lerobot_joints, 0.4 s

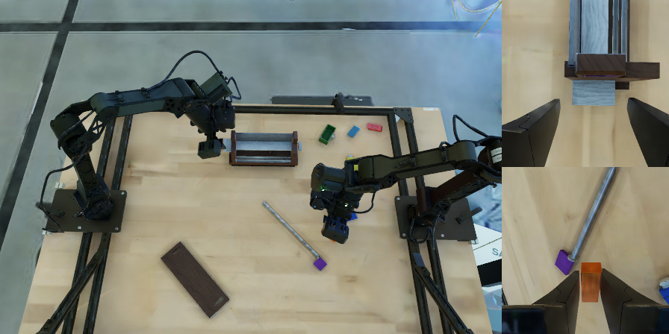R joints -3 83 43 -35 -26 19, -59 -186 71, -43 25 -87, 83 -28 -49, 15. L joints 37 104 75 -44 12 34, 204 115 100, 0 -37 -93, -100 -1 1, 54. Camera -311 15 1023, 42 1 -91, 2 -100 0
{"right_j1.pos": -2.9, "right_j2.pos": 83.4, "right_j3.pos": 43.0, "right_j4.pos": -35.0, "right_j5.pos": -26.5, "right_j6.pos": 19.5, "right_grip.pos": 19, "left_j1.pos": 37.0, "left_j2.pos": 103.5, "left_j3.pos": 75.0, "left_j4.pos": -43.7, "left_j5.pos": 12.5, "left_j6.pos": 34.2, "left_grip.pos": 67}

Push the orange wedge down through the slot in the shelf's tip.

{"right_j1.pos": -31.1, "right_j2.pos": 74.4, "right_j3.pos": 31.0, "right_j4.pos": -10.7, "right_j5.pos": -41.7, "right_j6.pos": -4.2, "right_grip.pos": 0, "left_j1.pos": 37.0, "left_j2.pos": 103.5, "left_j3.pos": 75.0, "left_j4.pos": -43.7, "left_j5.pos": 12.5, "left_j6.pos": 34.2, "left_grip.pos": 68}
